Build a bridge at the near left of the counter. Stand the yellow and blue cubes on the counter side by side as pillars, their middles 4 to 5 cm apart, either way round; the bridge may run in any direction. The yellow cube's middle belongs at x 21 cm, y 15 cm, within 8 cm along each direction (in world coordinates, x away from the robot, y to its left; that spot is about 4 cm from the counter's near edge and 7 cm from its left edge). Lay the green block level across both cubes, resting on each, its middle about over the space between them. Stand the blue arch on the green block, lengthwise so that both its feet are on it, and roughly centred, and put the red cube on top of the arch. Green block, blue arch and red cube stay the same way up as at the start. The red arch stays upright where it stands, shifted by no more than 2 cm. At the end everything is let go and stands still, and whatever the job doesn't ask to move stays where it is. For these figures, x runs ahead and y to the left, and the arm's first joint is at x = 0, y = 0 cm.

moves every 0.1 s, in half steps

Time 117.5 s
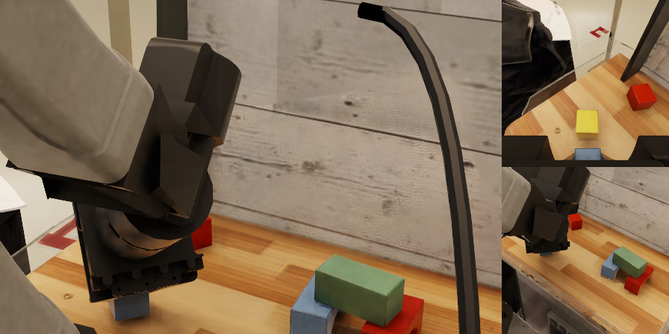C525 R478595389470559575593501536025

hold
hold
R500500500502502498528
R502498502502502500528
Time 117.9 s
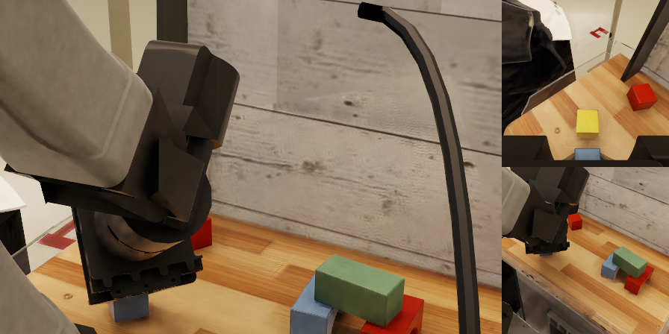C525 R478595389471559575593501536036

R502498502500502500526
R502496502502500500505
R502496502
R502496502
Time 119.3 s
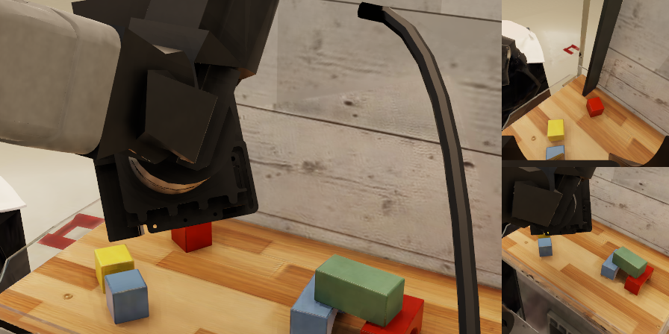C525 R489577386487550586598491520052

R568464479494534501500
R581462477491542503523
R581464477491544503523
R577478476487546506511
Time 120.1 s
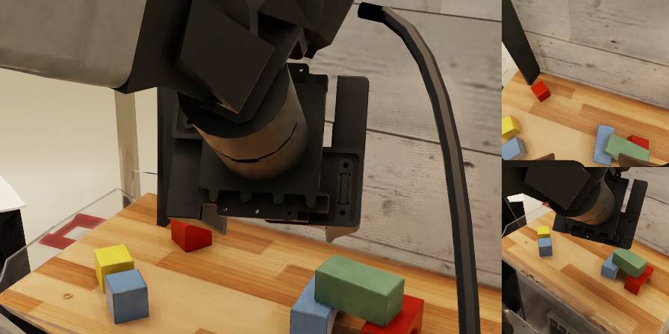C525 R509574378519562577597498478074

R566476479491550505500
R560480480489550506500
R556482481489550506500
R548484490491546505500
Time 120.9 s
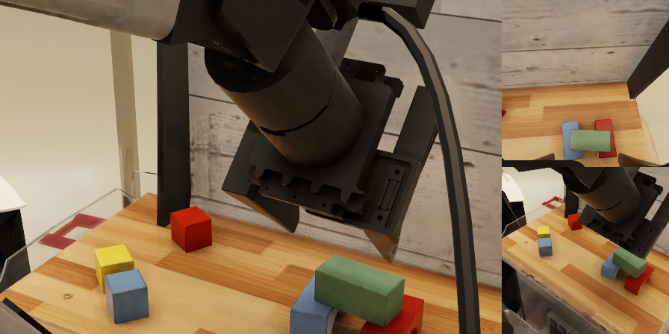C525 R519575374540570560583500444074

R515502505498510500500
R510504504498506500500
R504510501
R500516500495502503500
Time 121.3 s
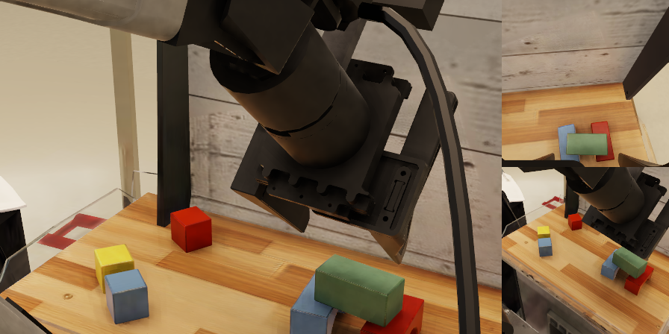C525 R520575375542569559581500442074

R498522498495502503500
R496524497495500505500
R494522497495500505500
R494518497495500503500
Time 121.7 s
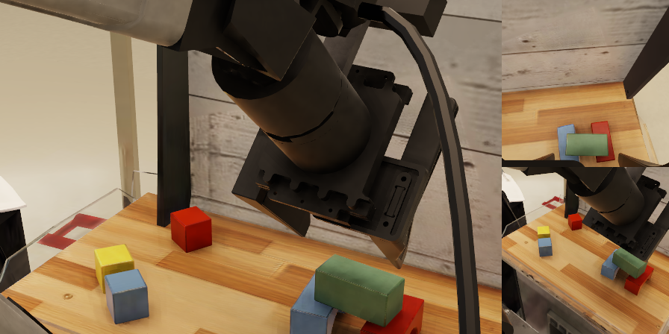C525 R520576375542570558581500441074

R496516497
R496514497
R496514497
R496512497
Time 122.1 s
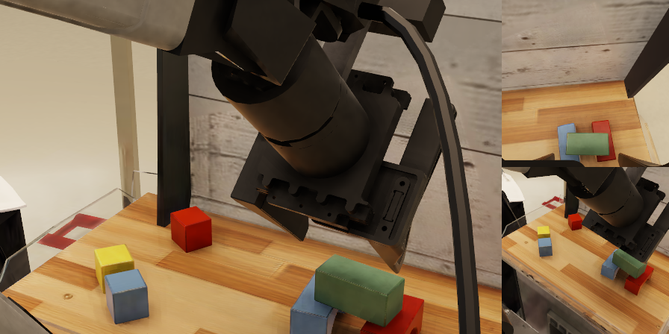C525 R520577375541570558581500442074

R498508498
hold
hold
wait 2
R502514502498500502500
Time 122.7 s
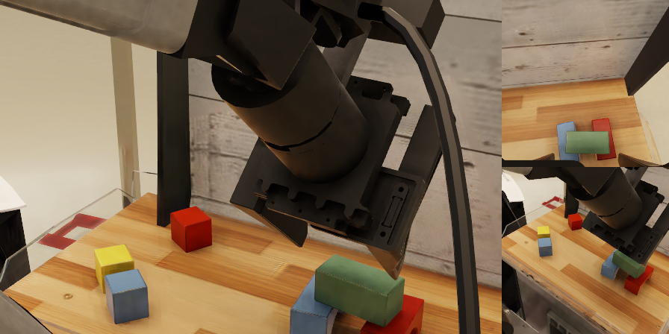C525 R520578375541571557581500441074

R505526505
R507536507
R505536507
R503524505
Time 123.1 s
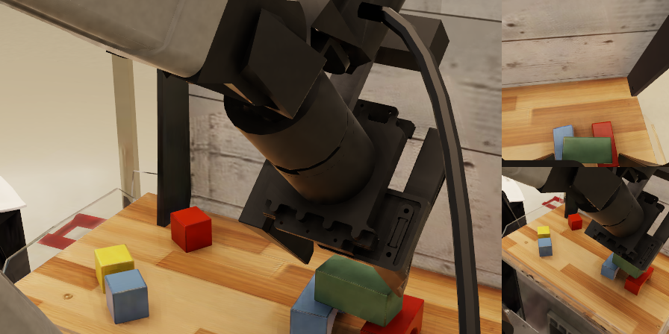C525 R521583376541572557581500441074

R503518505
R505516507
R503516507
R501516504
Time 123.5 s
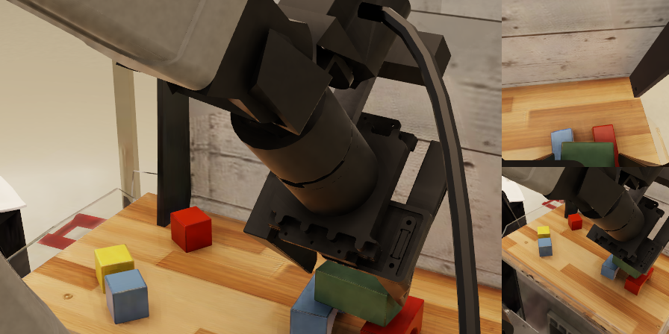C525 R522586377541572557581500441074

R503516505
R503512505
R504512503
R503512505500502500500
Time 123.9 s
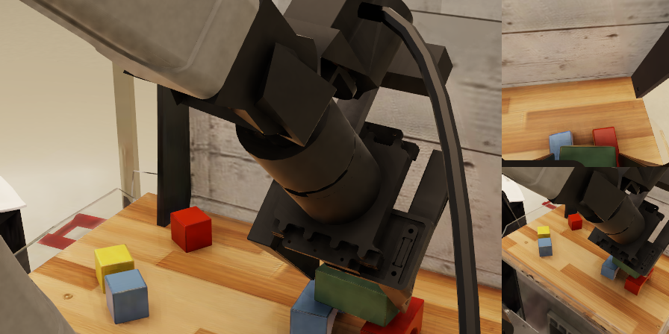C525 R523587378541572557581500441074

R504508503
R500506500
hold
hold
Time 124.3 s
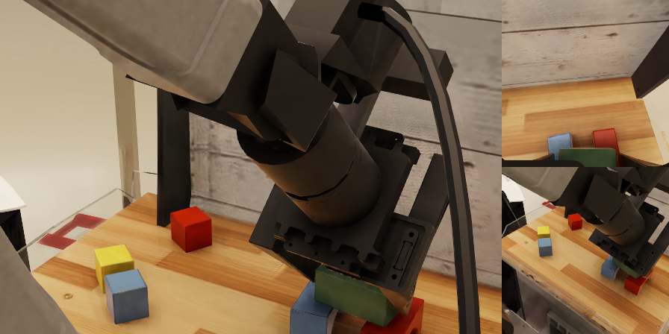C525 R523588379541572556581500441074

hold
R500502500500500500460
R500500500500500500460
R500500500500500500460
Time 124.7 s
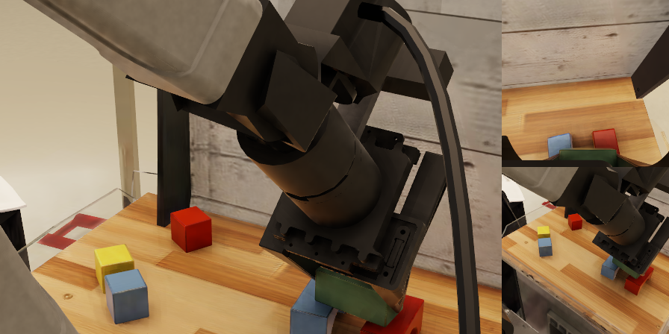C525 R523588379542571556580500441057

R500500500500500500460
R500500500500500500460
R500500498500500500460
R505458505512500490490
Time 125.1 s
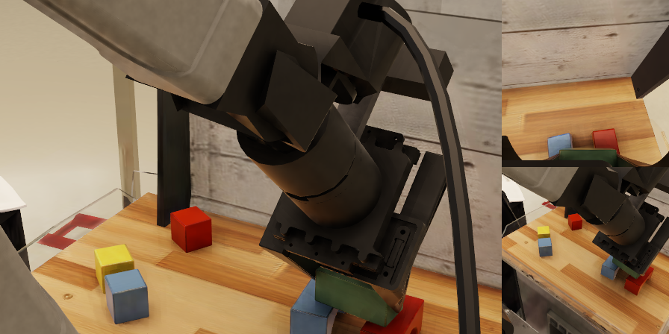C525 R523588379542571556580500441057

R510416512524500478490
R494412513524510480490
R472432510516520487490
R448466510510532500490
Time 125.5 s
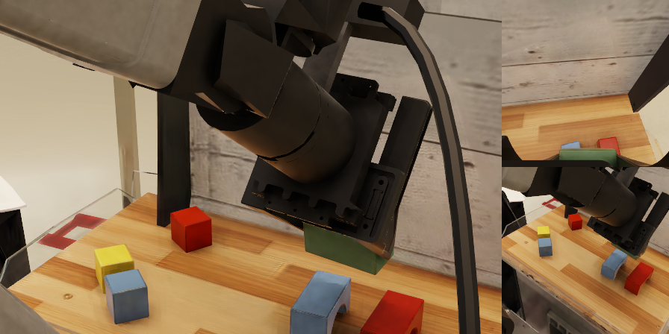C525 R519578381548562562579499439057

R441478511509542506490
R444480519509544508490
R451480528509544508490
R475470530512538504490
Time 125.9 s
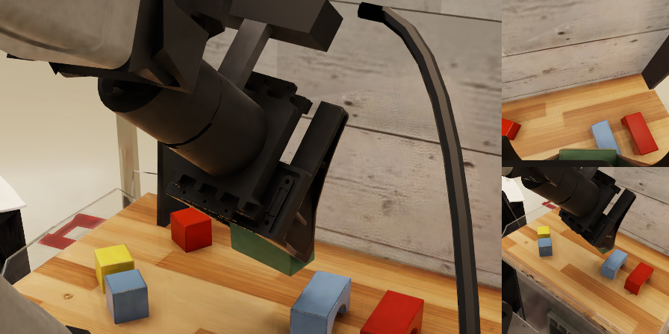C525 R506580384552567553571500430057

R471462538516536503490
R459460538516536503490
R466464535516528503490
R466466535518530503490
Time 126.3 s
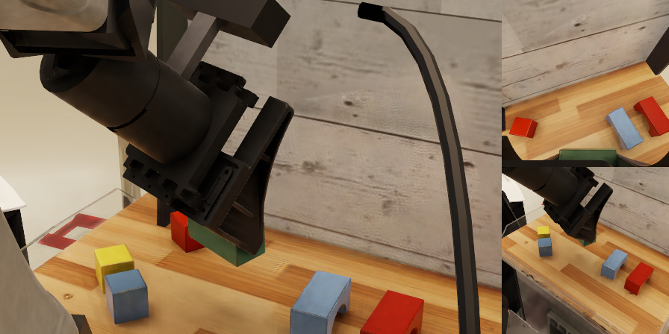C525 R498580387557568547563501422057

R458466535517532505490
R442470541515532507490
R442472545517536509490
R446472544519538507490
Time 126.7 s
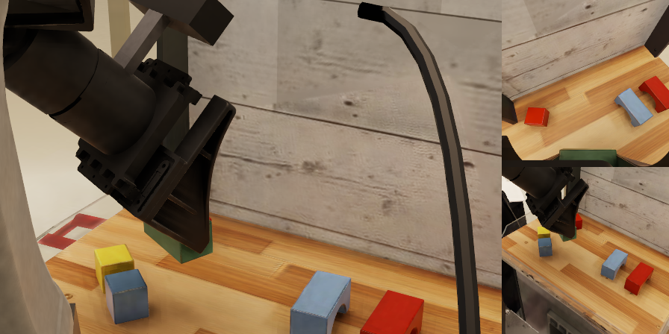C525 R487581389560570538554499416057

R448476544521538508490
R453478539517536507490
R456482535515534507490
R462486534513526506490
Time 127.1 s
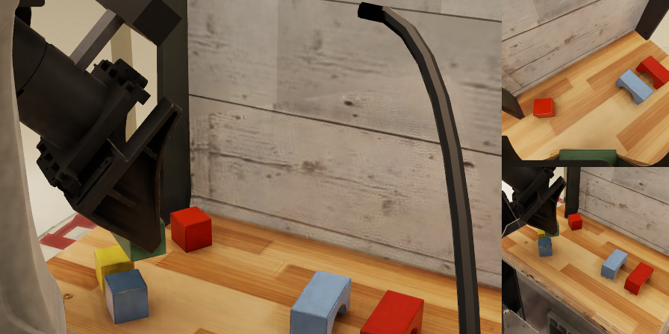C525 R479582391564571527541498409057

R464490533512520504490
R478498521510514504490
R489504514508510501490
R499506508506506501490
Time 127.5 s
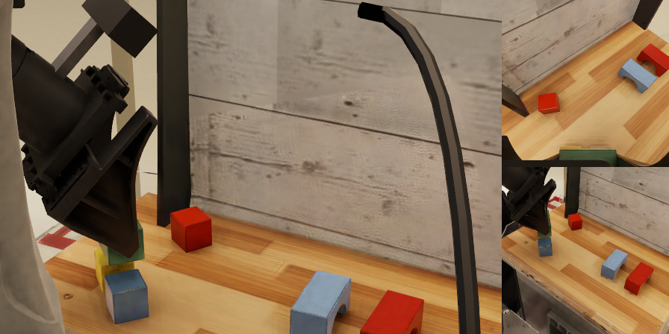C525 R476584393566572524535500406057

R500508502
R500512498
R503512496
R502512498
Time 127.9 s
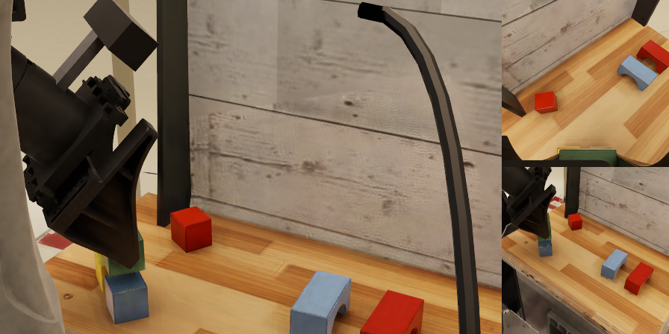C525 R476586392566571524534501406057

R500512502
R500508502
R500508502
R499506504
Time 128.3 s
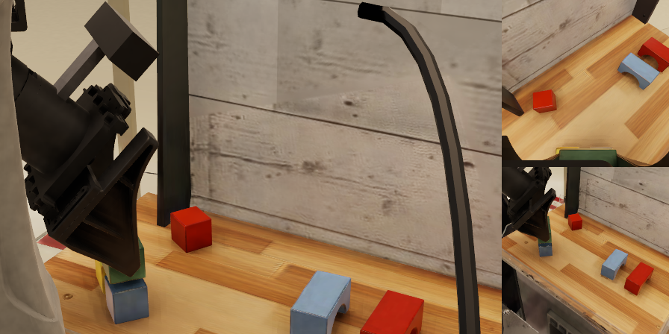C525 R476587392566571524534501406057

R499504504
hold
hold
hold
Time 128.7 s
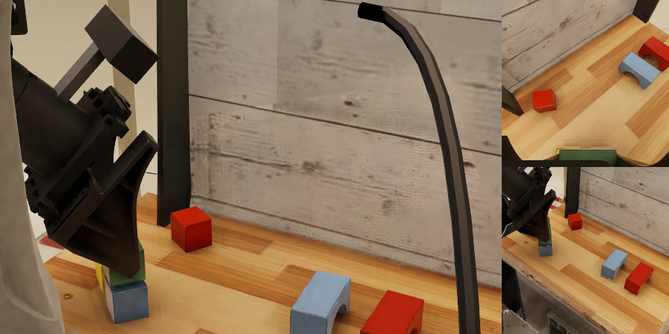C525 R476588392566571524534501406057

R500500502500500500518
R500500502500500500518
R500498502500500500518
hold
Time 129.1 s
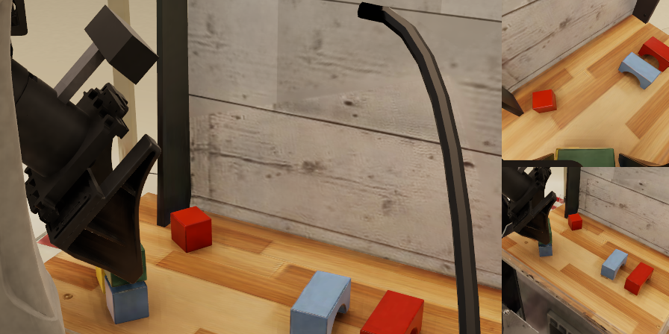C525 R476588392566571524534500406075

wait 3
R500462502512500504500
R500426500523500508500
R515418492523492510500
R531430487516484511500
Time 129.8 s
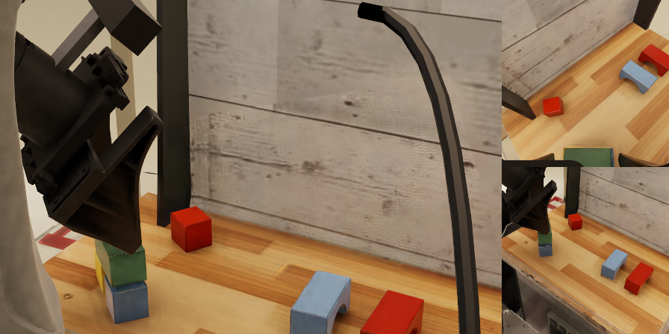C525 R477579393563570533535512407075

R550466470497470506500
R559496453482456501500
R557508453480448499500
R552506458482446499500
